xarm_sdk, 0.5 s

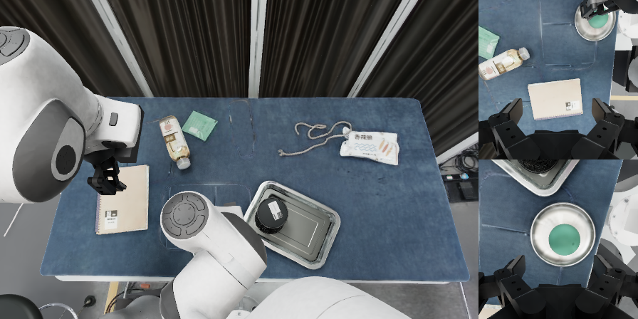R 212 92 125, 1 1 -100, -98 -21 -1, 85. L 329 252 316, 0 0 -100, -100 -2 0, 85. Camera 135 3 857, 37 3 -93, 4 -100 -1
right.set_servo_cartesian([211.8, 92.2, 125.1, -179.4, 0.5, -77.6])
right.set_gripper_position(847)
left.set_servo_cartesian([329.4, 251.7, 316.4, 179.9, -0.2, -88.7])
left.set_gripper_position(849)

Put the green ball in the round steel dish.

right.set_servo_cartesian([204.0, 82.1, 135.0, -179.2, 0.3, -77.3])
right.set_gripper_position(850)
